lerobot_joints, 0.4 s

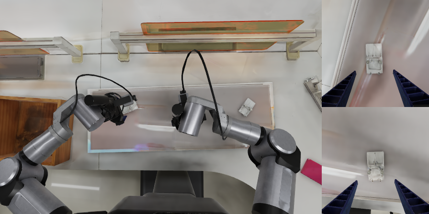R joints -58 -35 58 -103 -60 95 -28, 296 -83 98, 0 0 -100, 20 -98 0, 78. L joints -39 65 -47 -106 71 66 113, 352 217 98, 10 -26 -96, -93 -37 0, 79. Camera 304 3 1011, 6 4 -100, 0 -100 -4
{"right_j1.pos": -57.5, "right_j2.pos": -34.9, "right_j3.pos": 58.4, "right_j4.pos": -103.4, "right_j5.pos": -59.7, "right_j6.pos": 95.4, "right_j7.pos": -28.3, "right_grip.pos": 76, "left_j1.pos": -39.2, "left_j2.pos": 65.4, "left_j3.pos": -46.6, "left_j4.pos": -106.3, "left_j5.pos": 70.6, "left_j6.pos": 66.4, "left_j7.pos": 112.9, "left_grip.pos": 76}

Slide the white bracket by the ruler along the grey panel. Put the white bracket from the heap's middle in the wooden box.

{"right_j1.pos": -56.8, "right_j2.pos": -34.2, "right_j3.pos": 60.3, "right_j4.pos": -100.8, "right_j5.pos": -58.2, "right_j6.pos": 92.7, "right_j7.pos": -30.4, "right_grip.pos": 75, "left_j1.pos": -39.0, "left_j2.pos": 62.6, "left_j3.pos": -47.9, "left_j4.pos": -103.1, "left_j5.pos": 68.7, "left_j6.pos": 65.2, "left_j7.pos": 113.9, "left_grip.pos": 75}
